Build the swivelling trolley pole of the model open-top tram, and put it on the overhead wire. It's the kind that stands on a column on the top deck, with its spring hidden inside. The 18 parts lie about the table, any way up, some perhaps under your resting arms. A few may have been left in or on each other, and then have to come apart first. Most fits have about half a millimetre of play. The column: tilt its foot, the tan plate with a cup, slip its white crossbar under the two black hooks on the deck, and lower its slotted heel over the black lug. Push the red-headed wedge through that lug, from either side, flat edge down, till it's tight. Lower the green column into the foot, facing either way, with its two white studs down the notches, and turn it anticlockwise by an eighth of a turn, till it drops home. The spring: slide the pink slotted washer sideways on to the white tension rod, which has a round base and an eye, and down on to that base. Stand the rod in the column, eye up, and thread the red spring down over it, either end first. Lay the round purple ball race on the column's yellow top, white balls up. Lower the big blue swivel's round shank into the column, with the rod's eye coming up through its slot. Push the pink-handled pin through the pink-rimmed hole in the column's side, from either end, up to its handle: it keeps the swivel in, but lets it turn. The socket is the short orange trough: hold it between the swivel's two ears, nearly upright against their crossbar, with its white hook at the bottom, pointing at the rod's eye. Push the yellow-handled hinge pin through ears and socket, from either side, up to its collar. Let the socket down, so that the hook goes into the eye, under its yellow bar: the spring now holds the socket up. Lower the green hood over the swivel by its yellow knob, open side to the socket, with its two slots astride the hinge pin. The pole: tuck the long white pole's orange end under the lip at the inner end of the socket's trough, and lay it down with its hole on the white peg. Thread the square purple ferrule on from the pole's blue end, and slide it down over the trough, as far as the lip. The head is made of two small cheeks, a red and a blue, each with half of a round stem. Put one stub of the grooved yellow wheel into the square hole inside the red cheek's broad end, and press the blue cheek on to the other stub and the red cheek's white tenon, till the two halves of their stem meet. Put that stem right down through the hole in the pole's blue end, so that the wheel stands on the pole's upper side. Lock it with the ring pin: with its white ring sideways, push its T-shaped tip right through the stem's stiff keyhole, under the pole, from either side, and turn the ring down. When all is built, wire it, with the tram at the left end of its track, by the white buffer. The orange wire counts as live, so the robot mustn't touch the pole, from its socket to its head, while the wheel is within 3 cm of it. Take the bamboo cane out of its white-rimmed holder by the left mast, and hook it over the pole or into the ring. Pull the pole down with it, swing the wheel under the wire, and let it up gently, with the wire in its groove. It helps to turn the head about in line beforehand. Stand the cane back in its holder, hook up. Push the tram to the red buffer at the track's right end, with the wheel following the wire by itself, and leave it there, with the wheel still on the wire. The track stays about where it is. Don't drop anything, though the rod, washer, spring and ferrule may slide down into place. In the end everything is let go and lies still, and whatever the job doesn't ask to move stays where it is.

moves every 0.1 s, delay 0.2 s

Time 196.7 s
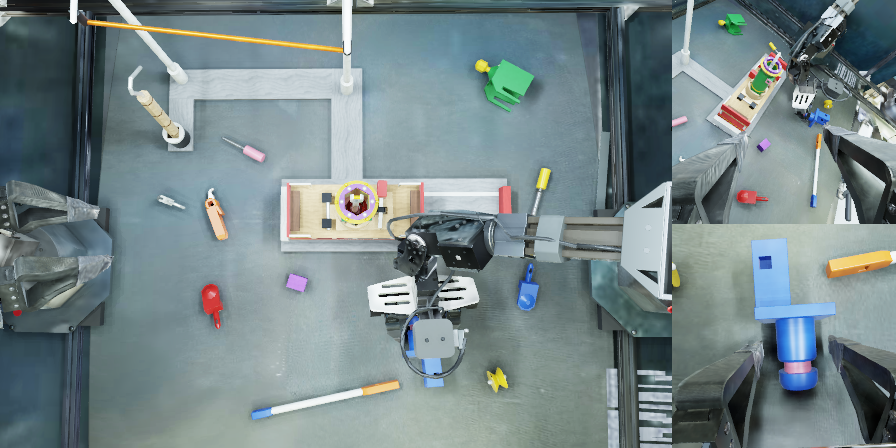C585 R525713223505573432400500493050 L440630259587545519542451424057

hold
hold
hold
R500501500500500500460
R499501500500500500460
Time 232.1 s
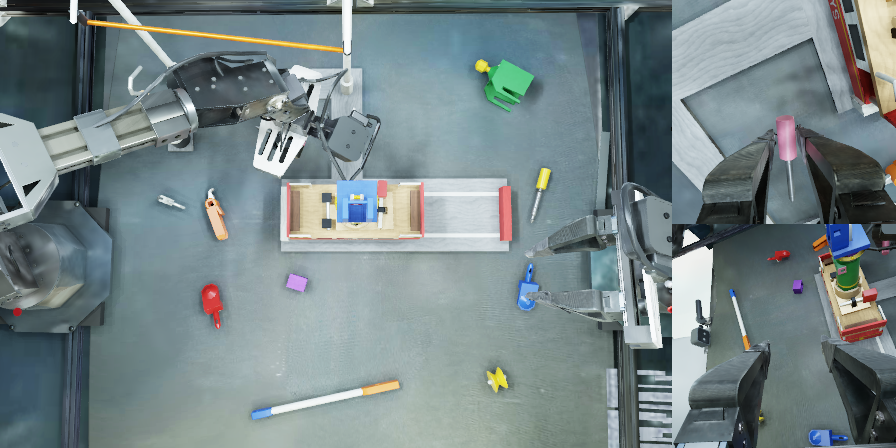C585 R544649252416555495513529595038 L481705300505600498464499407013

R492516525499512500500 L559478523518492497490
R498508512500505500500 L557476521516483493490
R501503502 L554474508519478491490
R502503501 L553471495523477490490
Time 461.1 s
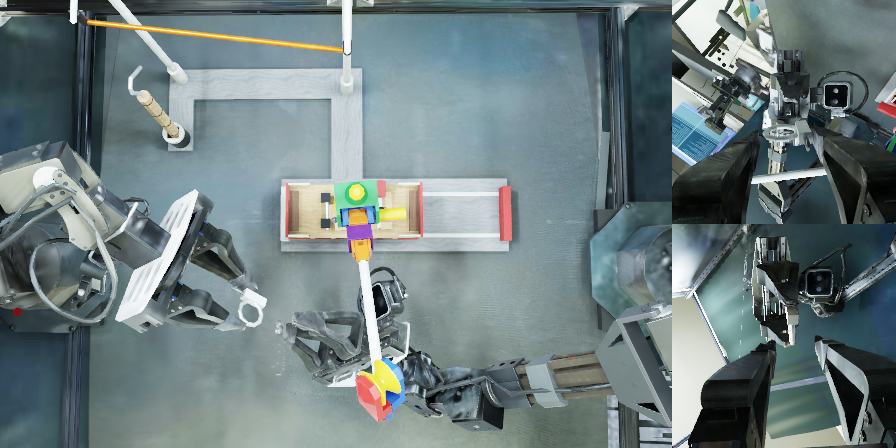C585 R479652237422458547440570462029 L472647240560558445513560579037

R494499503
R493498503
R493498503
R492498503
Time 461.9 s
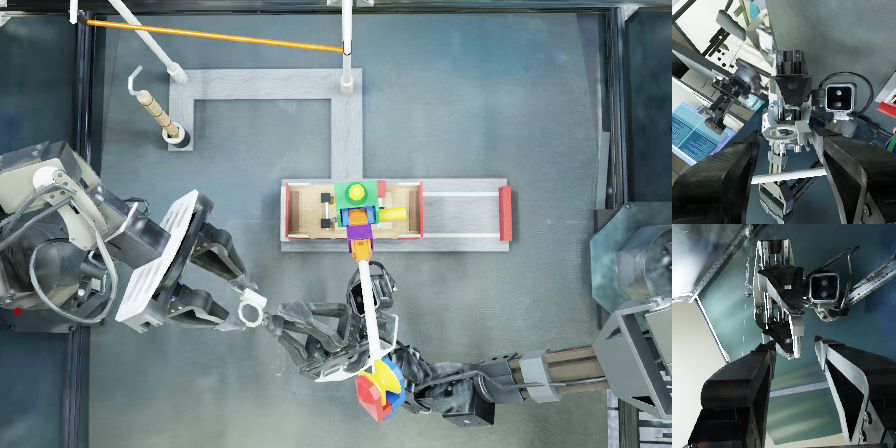C585 R476650240423458548439569461029 L472647240560558445513560579037

R493500501
R493499501
R493500502
R495502501
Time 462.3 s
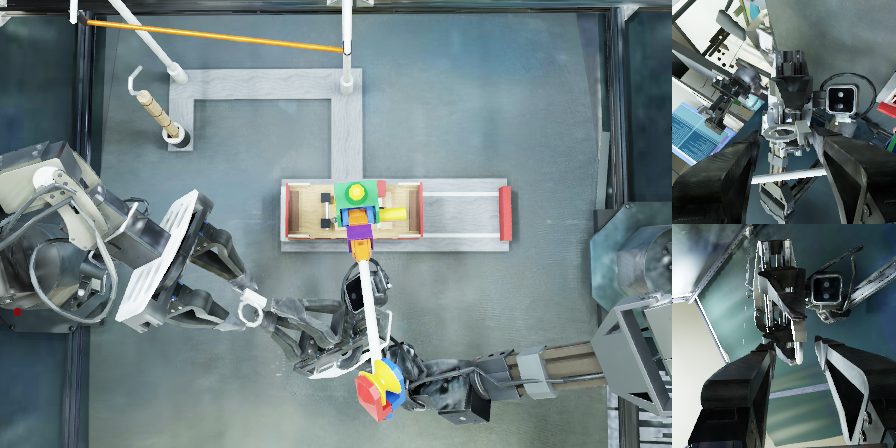C585 R474648241423458548439569461029 L472647240560558445513560579037

R497502500
R497503498
R497504498
R498504499
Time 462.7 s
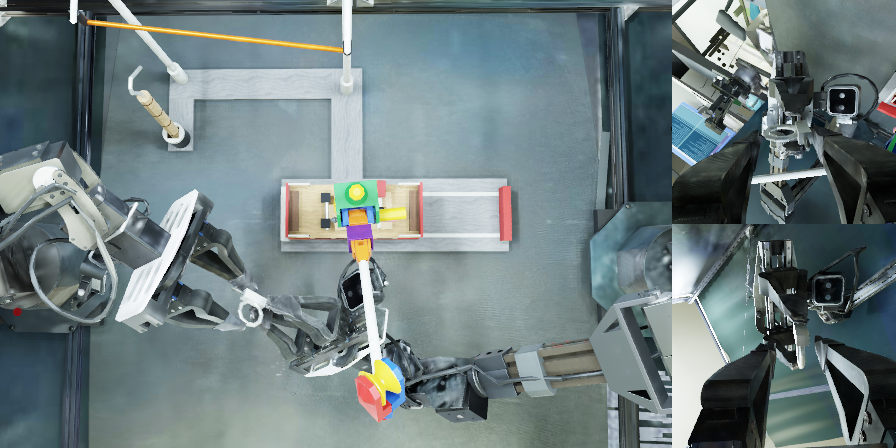C585 R473648241423458548439569461029 L472647240560558445513560579037

R498505499
R499504499
R499504499
R499502499
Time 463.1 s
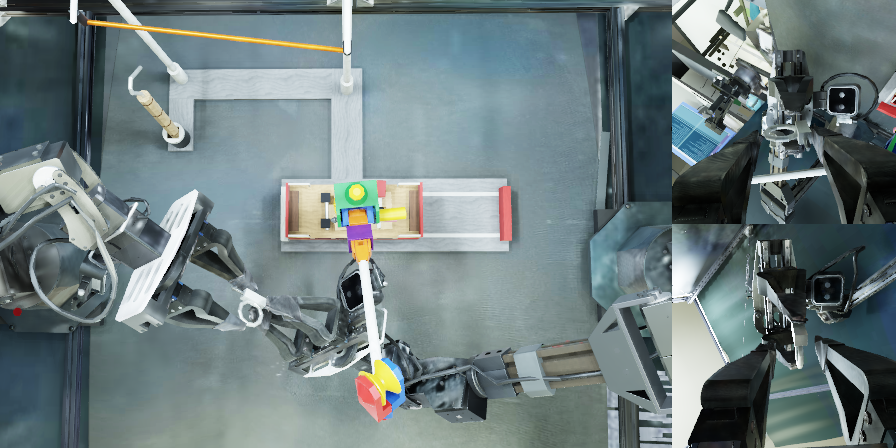C585 R473648241423458548439569461029 L472647240560558445513560579037

hold
hold
hold
R500499500500500500471
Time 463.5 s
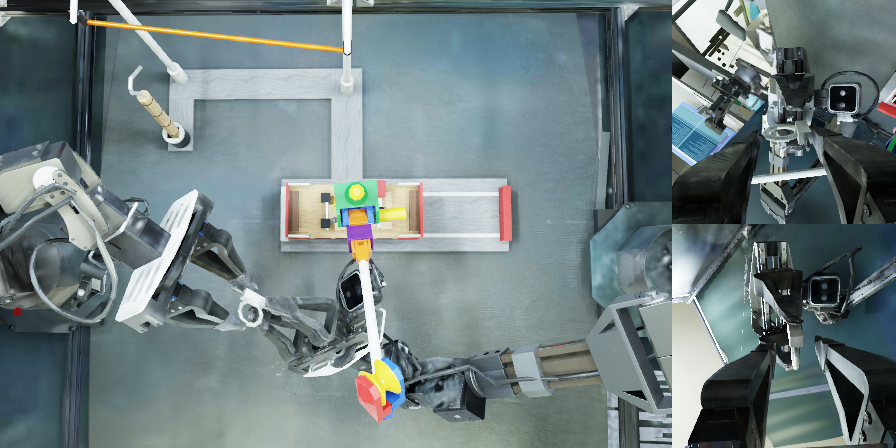C585 R473649241423459548439569461029 L472647240560558445513560579037

R500499501500500500471
R500500500500500500484
R500499500500500500492
R500499500500500500492
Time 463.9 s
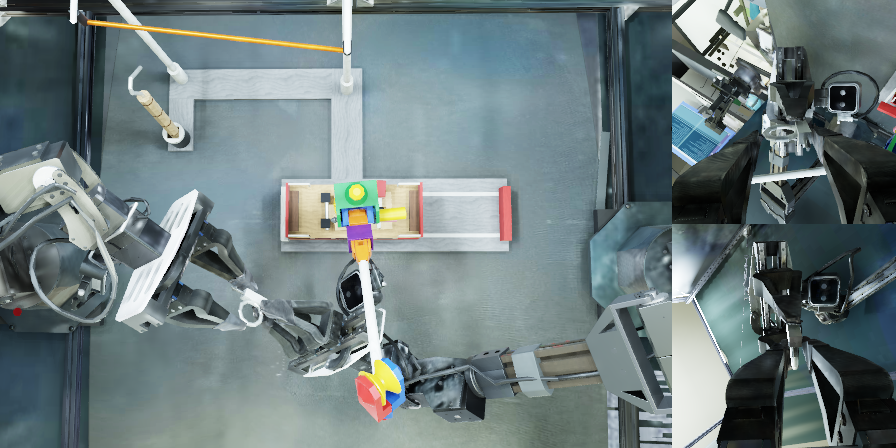C585 R473649241422459548439569461009 L472647240560558445513560579037

R500500500500500500492
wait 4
R501500500500500500514
R500500500500500500511
R500500500500500500508
hold
hold
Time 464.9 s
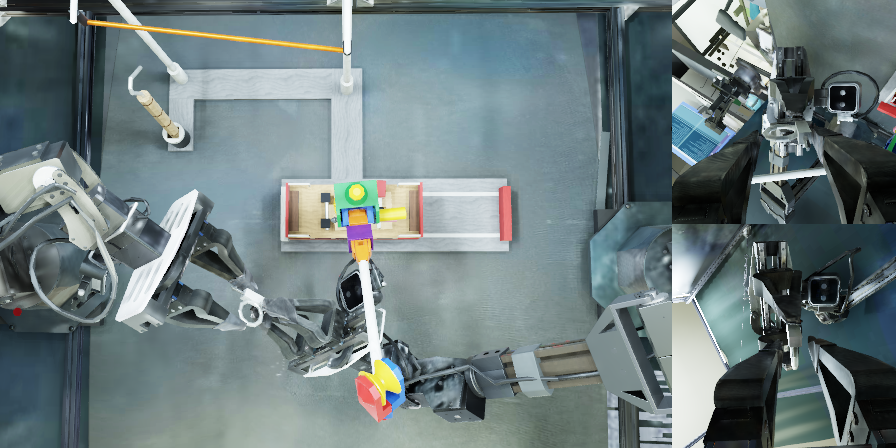C585 R472649241422459548439569461018 L472647240560558445513560579037

hold
R500499501
R499501503
R498500504
R498500505
R498500504
R499501502
hold
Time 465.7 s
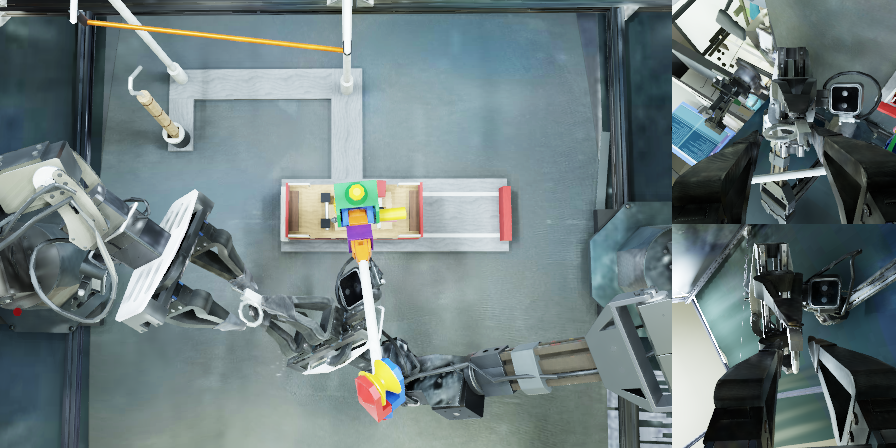C585 R472649242422459548439569461018 L472647240560558445513560579037

hold
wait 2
R499501501500500500482
R499501500500500500482
R500501500500500500492
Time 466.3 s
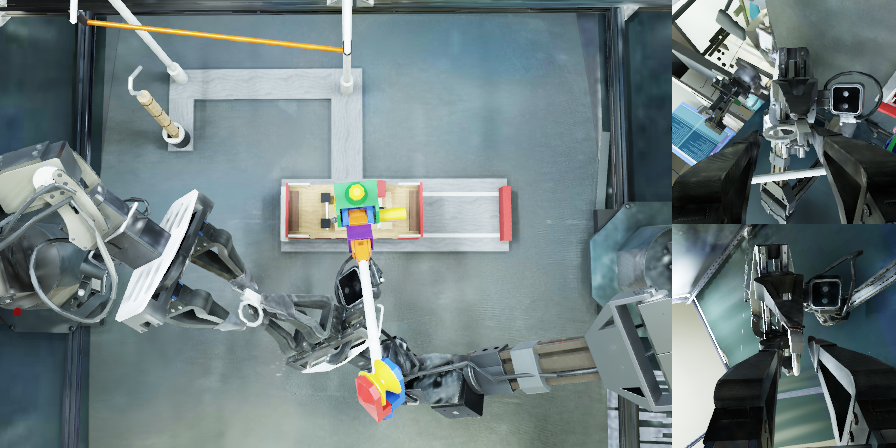C585 R472649242422459548439569461014 L472647240560558446513560579037

R500501500500500500492
R500501500500500500492
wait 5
L500500499500501500514
L500500499500501500510
L500500500500500500508
hold
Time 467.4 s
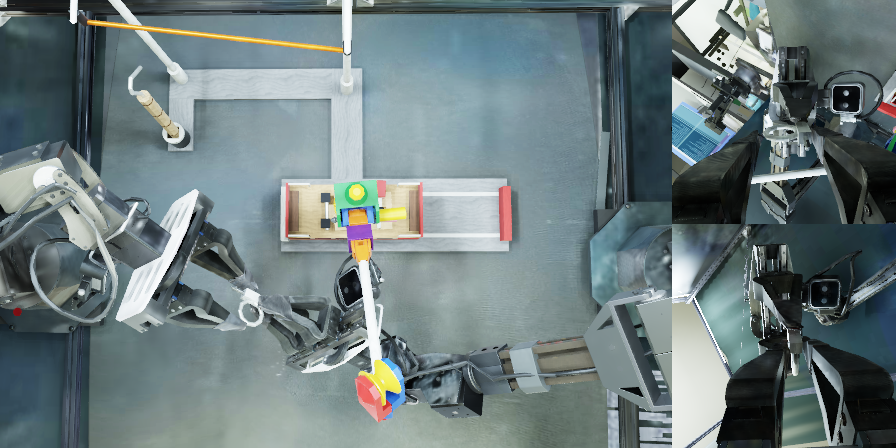C585 R472649242422458548439569461009 L472647240560559445513560579041

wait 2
L494494506
L489487511
L485483516
L483482517
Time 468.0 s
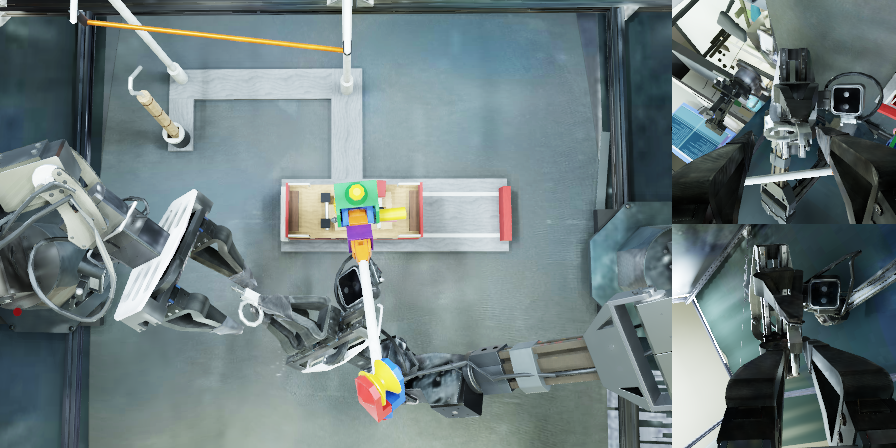C585 R472649242422458548439569461009 L471646241560559445513561578046

R510492485514501496492 L507472506503498490500
R519483468529502491492 L532463495505496481500
R527475457538502490492 L548456485505495476500
R531469449539500492492 L552454481503494475500
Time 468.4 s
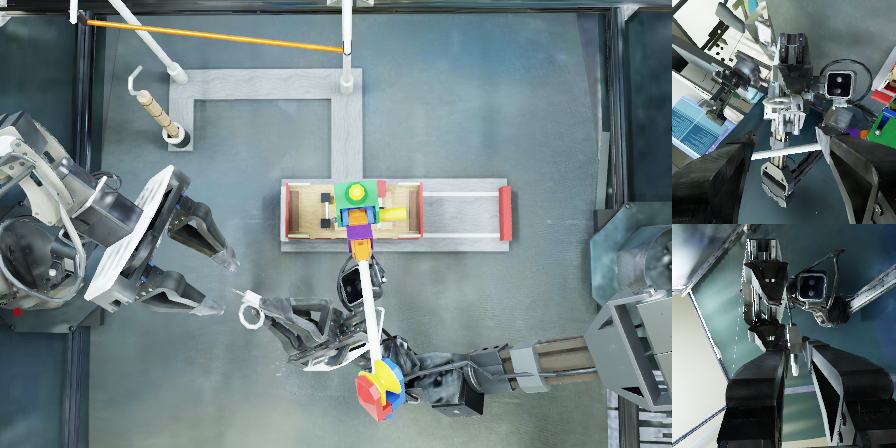C585 R473648241422457545441575470009 L470639246565556448514558580046

R533469449540500495492 L552453481502492475500
R534471452541500496492 L551453482501491475500
R535474455541500498492 L551452480499488476500
R535478457541499499492 L550452480497486476500
